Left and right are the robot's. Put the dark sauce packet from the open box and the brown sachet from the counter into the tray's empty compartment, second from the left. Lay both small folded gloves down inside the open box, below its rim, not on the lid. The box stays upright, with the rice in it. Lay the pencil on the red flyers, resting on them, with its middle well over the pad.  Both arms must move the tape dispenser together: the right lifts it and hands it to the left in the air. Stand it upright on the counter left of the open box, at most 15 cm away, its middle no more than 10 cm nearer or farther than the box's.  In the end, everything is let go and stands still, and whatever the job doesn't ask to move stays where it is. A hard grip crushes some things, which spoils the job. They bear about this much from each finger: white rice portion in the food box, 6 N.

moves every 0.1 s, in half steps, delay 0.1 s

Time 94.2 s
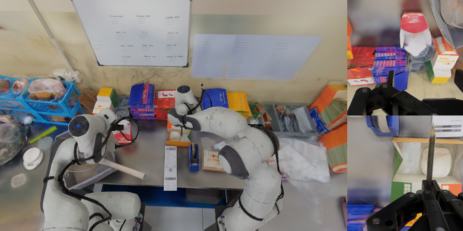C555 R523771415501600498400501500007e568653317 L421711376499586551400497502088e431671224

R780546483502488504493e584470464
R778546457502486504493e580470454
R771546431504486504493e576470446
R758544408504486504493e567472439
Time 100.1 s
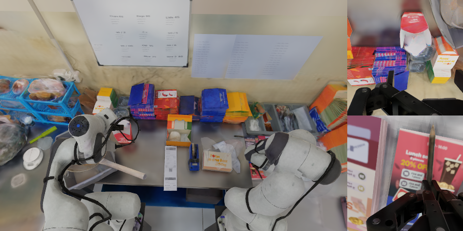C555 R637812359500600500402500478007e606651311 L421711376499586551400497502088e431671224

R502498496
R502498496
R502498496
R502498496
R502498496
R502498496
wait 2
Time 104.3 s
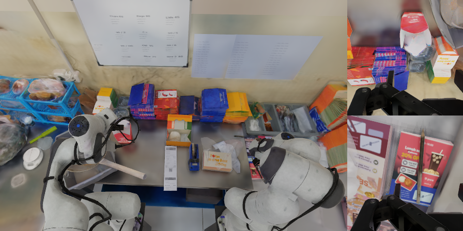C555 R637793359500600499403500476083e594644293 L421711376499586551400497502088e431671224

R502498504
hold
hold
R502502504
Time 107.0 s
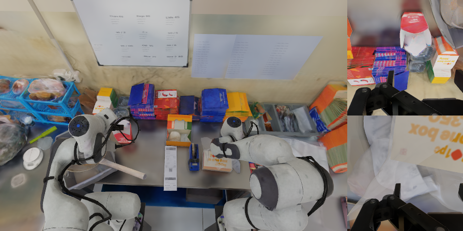C555 R570781382504599510400505493084e585643286 L421711376499586551400497502088e431671224

R348460467512508505500e508498456
R362462460510508508500e510498459
R378464458508508508500e514500461
R398468457508506506500e514500465
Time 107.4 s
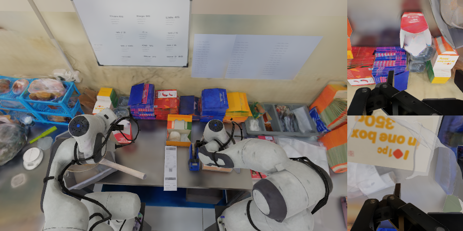C555 R546776377502599515400503498084e585642283 L421711376499586551400497502088e431671224

R416472462508504506500e515500469
R436476467506504506500e515500473
R461482476504502504500e513500477
R481488483e511500481
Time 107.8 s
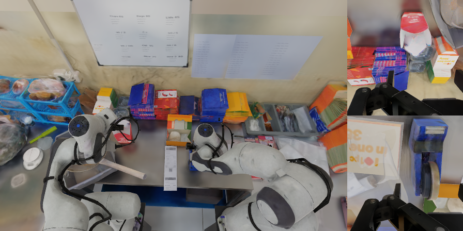C555 R535774373500598518400500500084e586642281 L421711376499586551400497502088e431671224

R495490488
R502492492
R502492492
R502492492
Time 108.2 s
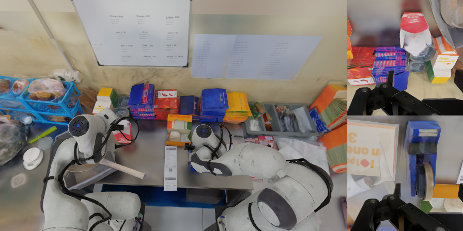C555 R534773372500598518400500500084e586642280 L421711376499586551400497502088e431671224

R502492492
R502492492
R502496492
R502498492
R502502494
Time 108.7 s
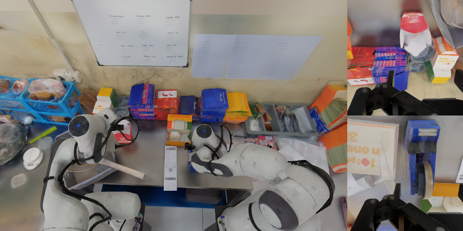C555 R534772372500598519400500500084e587642279 L421711376499586551400497502088e431671224

R502502496
hold
hold
hold
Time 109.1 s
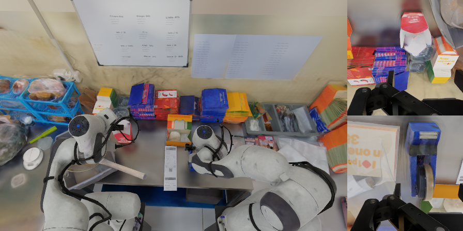C555 R534772371500598519400500500084e587642279 L421711376499586551400497502088e431671224

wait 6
R498526502
R498552500500498500500
R498576498
R498594498498496500500
R500598502
R502592508
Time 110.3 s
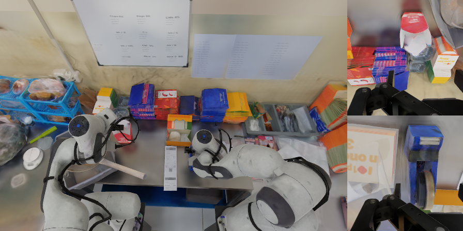C555 R534781369499598520400500498084e584643284 L421711376499586551400497502088e431671224

R503576512
R501564512
R499554512
R497544512
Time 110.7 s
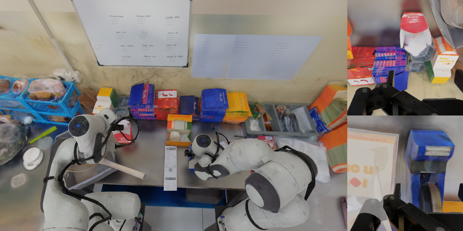C555 R534790369499598519400500498084e579643292 L421711376499586551400497502088e431671224

R497540514
R497536514
R495530514
R495532514
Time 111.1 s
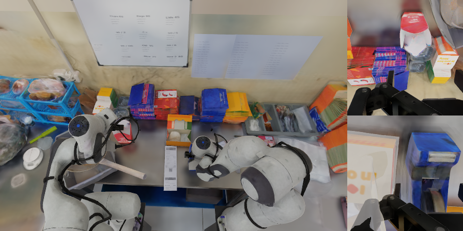C555 R535793369500598519400500498084e578644296 L421711376499586551400497502088e431671224

R495532516
R497532516
R497530516
R499524516
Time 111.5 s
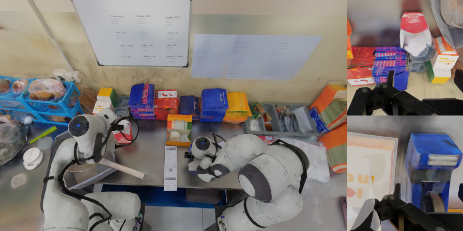C555 R534795369500598519400500498084e577645298 L421711376499586551400497502088e431671224

R499520516
R499518516
R499516516
R499516514
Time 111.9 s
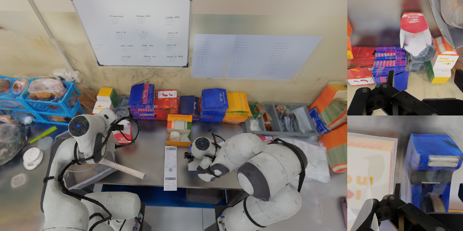C555 R534796369500598519400500498084e576645300 L421711376499586551400497502088e431671224

R499516512
R498514508
R496508504
R496502500
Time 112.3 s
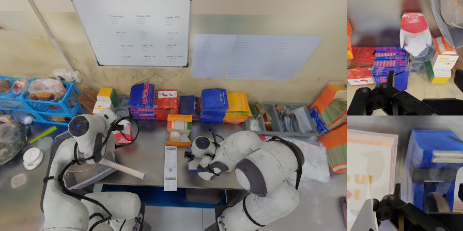C555 R535798371500598519400500499084e575646302 L421711376499586551400497502088e431671224

R496496498
R498494496
R500494496
R502494498
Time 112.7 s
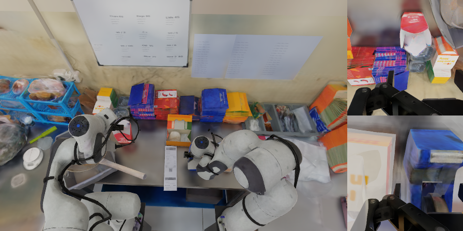C555 R534798371499598518400500498084e574646303 L421711376499586551400497502088e431671224

R504494498
R504494498
R504494498
R502494498
R502494498
R502494496500500500460
R502494496500500500460
R504496496500500500460
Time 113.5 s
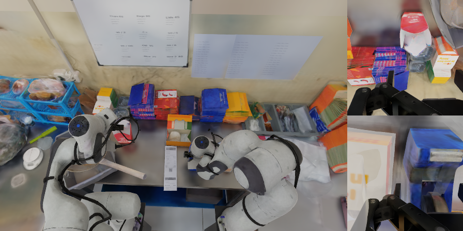C555 R534798372499598519400500498067e575646303 L421711376499586551400497502088e431671224

R504498494500502500460
R502502494500500500460
R500500496500500500460
R500500496500500500460
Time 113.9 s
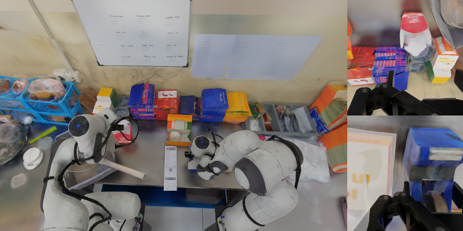C555 R534797371499598519400500498061e575646302 L421711376499586551400497502088e431671224

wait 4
R500474490
R497450484
R497402486
R496358496
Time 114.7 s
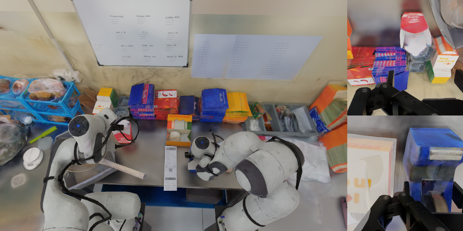C555 R535796368500599516400500501061e577645297 L421711376499586551400497502088e431671224

R492348508506496502490
R490358510508494504490
R490400508506494504490
R492442508502494504490
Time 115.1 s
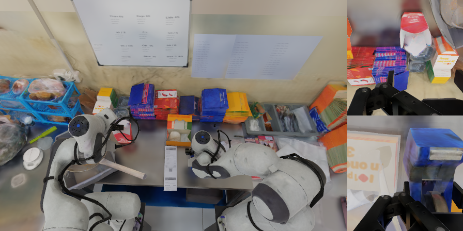C555 R535778368502598518400502501061e583643282 L421711376499586551400497502088e431671224

R490470510500494504490
R487482515500494504490
R483484519500494504490
R481480523500494506490
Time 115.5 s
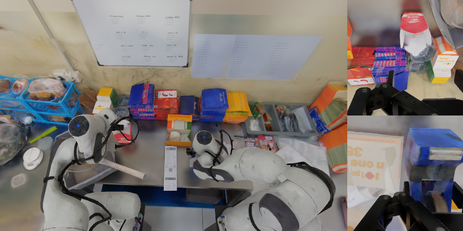C555 R536777366502598518400502500061e586643277 L421711376499586551400497502088e431671224

R481480523500496506490
R485482523
R489488517
R494496508
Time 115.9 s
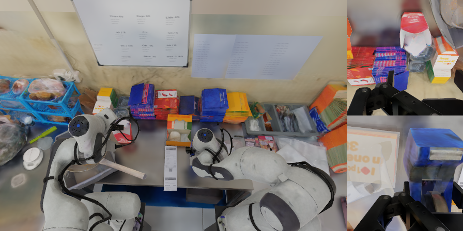C555 R534774369499598519400499499061e587642278 L421711376499586551400497502088e431671224

hold
R502506498
R502506498
R502506500
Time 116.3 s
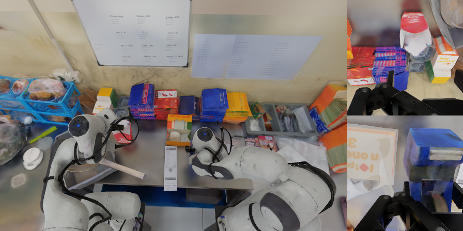C555 R534774369499598519400499499061e587642278 L421711376499586551400497502088e431671224

R500504500
R500504500
hold
hold
hold
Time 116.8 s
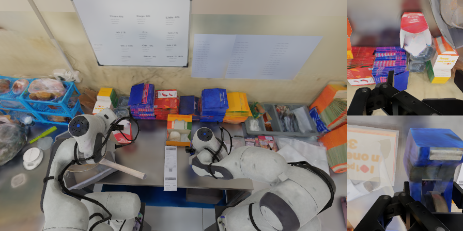C555 R534774369499598518400500499061e587642278 L421711376499586551400497502088e431671224

hold
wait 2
R498498508502486500490 L522512503500510500500
R497498514502474500490 L544524508498522500500
R497498518502464500490 L571538511498534500500
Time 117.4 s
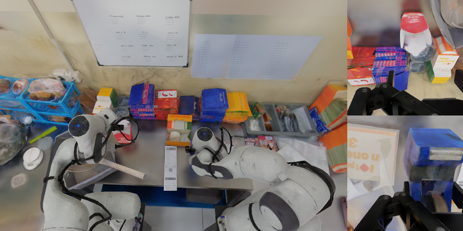C555 R534774370499598518400500493061e587642279 L422711376499586550400497504088e429671224

R495498522500460502490 L591548516498542500500
R493500520502466502490 L585546518498538498500
R491500520502466502490 L587548518498540498500
R489500521502464502490 L587548520498542498500
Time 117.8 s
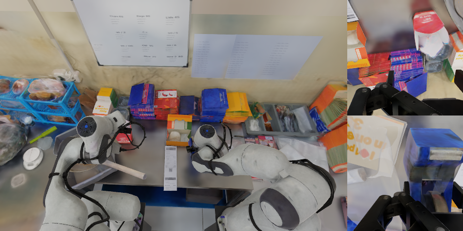C555 R534774372496598517403500475061e588642280 L434717377507587549403495522088e423670226

R489500517502466502490 L579544518498538498500
R489500519502466502490 L583546518498540496500
R491500520502464502490 L585548518496542496500
R491500518502468502490 L579544516496538498500
